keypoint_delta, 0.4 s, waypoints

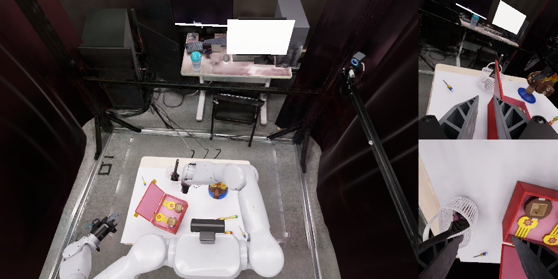R -157 1290 517, -29 95 12, -16 8 -98, 58. L -479 1228 330, 47 32 83, 86 -40 -33, 17. Camera 1518, -1 84 54, 100 1 0

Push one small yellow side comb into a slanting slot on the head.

R437578439498499507468490504 L500500500503498499496501502
